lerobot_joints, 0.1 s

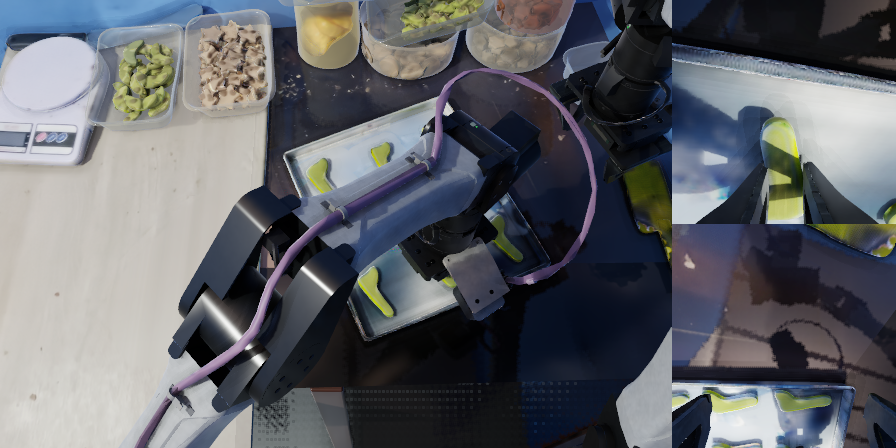R joints -14 111 89 -68 0 61, 351 -338 106, -1 1 -100, -97 -26 1, 79. L joints -55 145 121 -67 0 101, 275 -144 5, -1 2 -100, -40 92 2, 17. Camera -3 -3 688, 47 -3 -88, -15 -99 -5
{"right_j1.pos": -13.9, "right_j2.pos": 110.9, "right_j3.pos": 88.9, "right_j4.pos": -68.4, "right_j5.pos": 0.0, "right_j6.pos": 60.9, "right_grip.pos": 88, "left_j1.pos": -55.1, "left_j2.pos": 145.0, "left_j3.pos": 121.4, "left_j4.pos": -67.4, "left_j5.pos": 0.0, "left_j6.pos": 101.3, "left_grip.pos": 19}

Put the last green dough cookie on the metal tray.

{"right_j1.pos": -13.9, "right_j2.pos": 110.9, "right_j3.pos": 88.9, "right_j4.pos": -68.4, "right_j5.pos": 0.0, "right_j6.pos": 60.9, "right_grip.pos": 89, "left_j1.pos": -55.1, "left_j2.pos": 145.0, "left_j3.pos": 120.3, "left_j4.pos": -66.2, "left_j5.pos": 0.1, "left_j6.pos": 101.5, "left_grip.pos": 4}
